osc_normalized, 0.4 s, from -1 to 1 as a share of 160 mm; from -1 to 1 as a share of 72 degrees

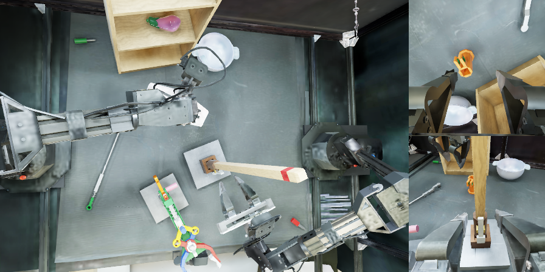R -80 -45 172, 90 35 -26, 36 -93 0, 34. L 123 104 137, 23 -4 -97, 40 92 6, 51. Camera -4 200 850, 6 -26 -96, -1 -97 26

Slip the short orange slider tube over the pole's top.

[0.000, 0.000, 0.000, 0.000, 0.000, 0.000, -0.12, 0.238, -0.030, -0.132, -0.031, -0.002, 0.257, -0.63]
